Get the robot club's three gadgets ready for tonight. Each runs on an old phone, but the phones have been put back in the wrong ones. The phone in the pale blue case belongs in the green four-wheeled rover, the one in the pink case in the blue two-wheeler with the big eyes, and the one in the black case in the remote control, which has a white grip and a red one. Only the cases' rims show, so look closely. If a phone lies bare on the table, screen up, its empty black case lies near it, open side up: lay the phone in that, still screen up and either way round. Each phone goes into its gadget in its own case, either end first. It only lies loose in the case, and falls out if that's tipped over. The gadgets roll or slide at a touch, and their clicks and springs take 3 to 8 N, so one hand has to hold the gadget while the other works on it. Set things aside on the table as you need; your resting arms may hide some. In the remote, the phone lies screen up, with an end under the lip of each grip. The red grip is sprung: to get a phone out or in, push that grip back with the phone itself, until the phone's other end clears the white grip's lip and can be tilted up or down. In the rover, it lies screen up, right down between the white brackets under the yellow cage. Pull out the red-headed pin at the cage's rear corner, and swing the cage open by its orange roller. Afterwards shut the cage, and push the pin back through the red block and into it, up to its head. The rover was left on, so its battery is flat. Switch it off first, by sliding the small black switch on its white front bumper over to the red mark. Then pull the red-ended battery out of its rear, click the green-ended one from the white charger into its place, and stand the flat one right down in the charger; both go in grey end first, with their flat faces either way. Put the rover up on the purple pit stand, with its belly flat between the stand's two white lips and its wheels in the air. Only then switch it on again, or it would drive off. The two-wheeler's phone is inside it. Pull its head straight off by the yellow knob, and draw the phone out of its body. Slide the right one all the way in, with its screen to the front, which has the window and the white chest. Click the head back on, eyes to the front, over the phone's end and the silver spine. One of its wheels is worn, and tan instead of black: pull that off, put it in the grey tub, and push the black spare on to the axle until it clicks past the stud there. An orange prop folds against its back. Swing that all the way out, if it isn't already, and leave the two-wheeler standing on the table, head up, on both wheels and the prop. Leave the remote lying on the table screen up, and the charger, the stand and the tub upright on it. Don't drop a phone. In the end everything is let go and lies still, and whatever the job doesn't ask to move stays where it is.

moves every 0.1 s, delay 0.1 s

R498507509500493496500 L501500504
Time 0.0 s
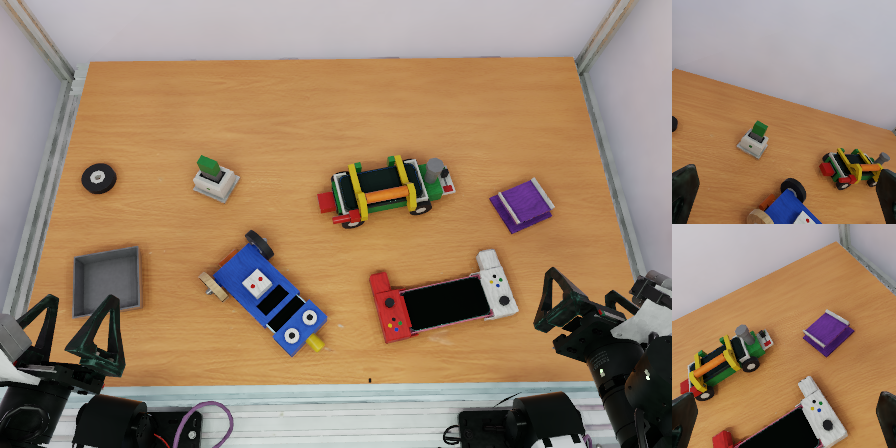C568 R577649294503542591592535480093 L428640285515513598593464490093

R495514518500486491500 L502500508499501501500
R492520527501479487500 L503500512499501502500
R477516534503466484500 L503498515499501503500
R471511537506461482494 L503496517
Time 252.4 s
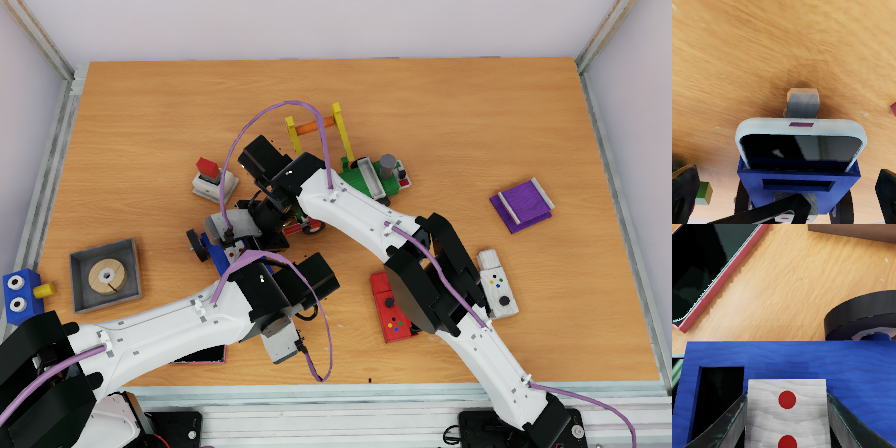C568 R455708322437569464451501587036 L470706303481591536412501452092

L489515503
L489515503
L489515503
L490513503
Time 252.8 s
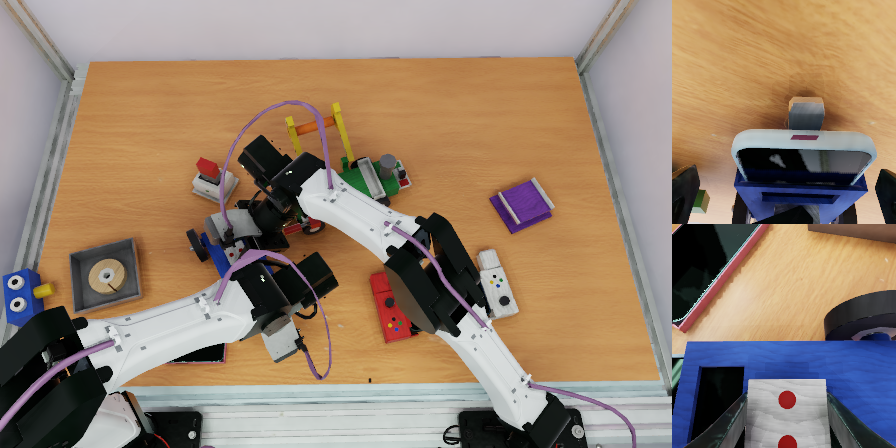C568 R455708322437569464451501587036 L469709305481591536412501452092

L490511501
L491508501
L490508500
L490508500
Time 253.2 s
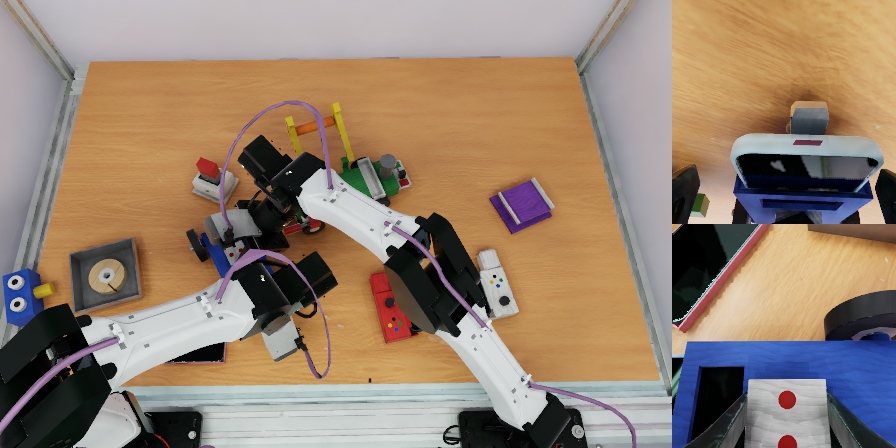C568 R455708322437569464451500587036 L469710305482591537412501452092

L490508500
L490508500498498501500
L490508500
L491508500
L491507500
L491508500
L491507500
L491507499
L491507499
L490502500
L489496500
L489496500
L490496500
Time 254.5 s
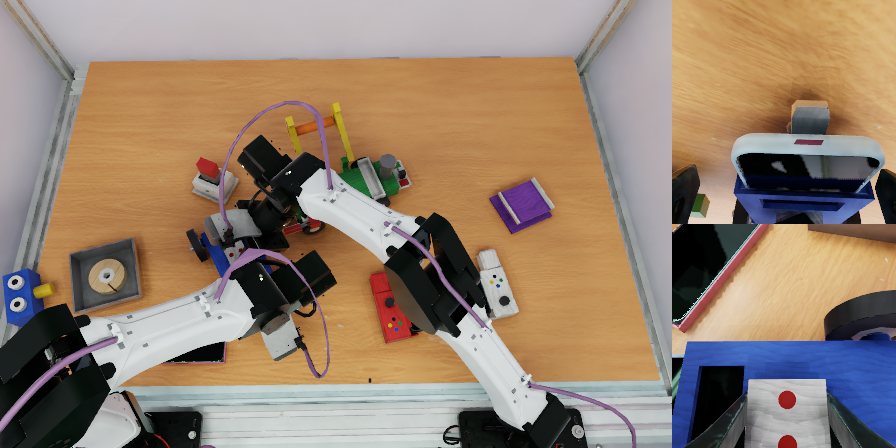C568 R455708322437569465451500587036 L469710305482592536413502451092

L491499500
L494501498
L495503498
L496504497
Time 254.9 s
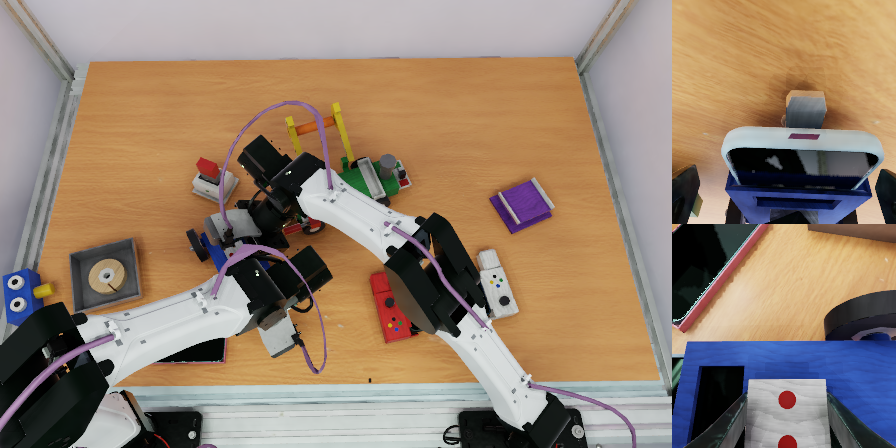C568 R455708322437569465451500587036 L467710305481592535413501451092

L496505497
L497506498
L498505499
L498503499
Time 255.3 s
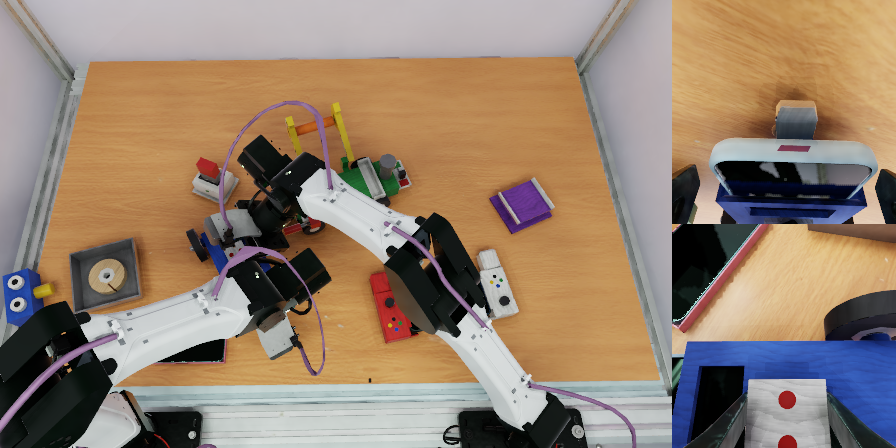C568 R455708322437569465451500587036 L467712305480592535413500451092

hold
L498500499
L498500498
L498500498
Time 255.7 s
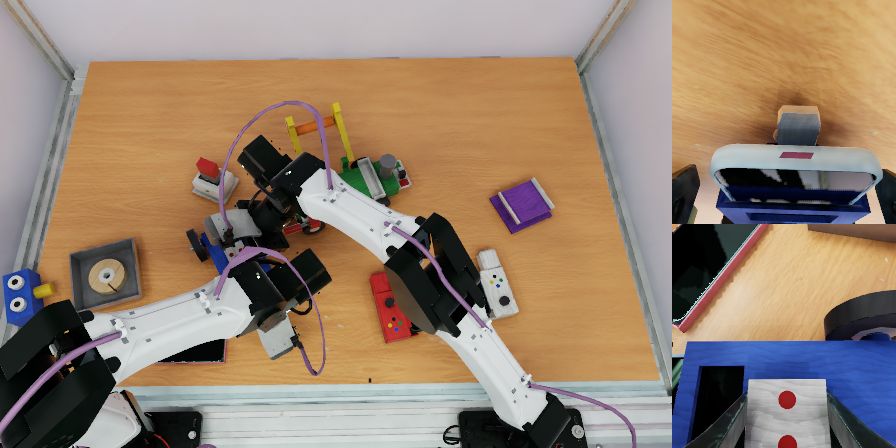C568 R455708322437569465451500587036 L467712305481592535413500451092

L497500498
L498500498
L498499499
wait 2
L500499500501500500469
L500499500501500500469
